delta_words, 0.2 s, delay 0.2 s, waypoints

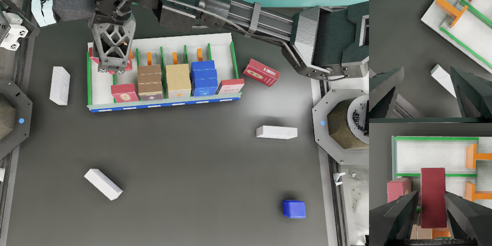R -149 483 252, -43 90 -6, -11 1 99, 19. L -298 461 302, 32 90 31, 68 1 -73, 42. Camera 677, 4 98 21, 100 -4 0

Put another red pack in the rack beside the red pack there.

R right 3 down 25 near 2 tipaway 0 close 12 L right 0 tipaway 0 open 1
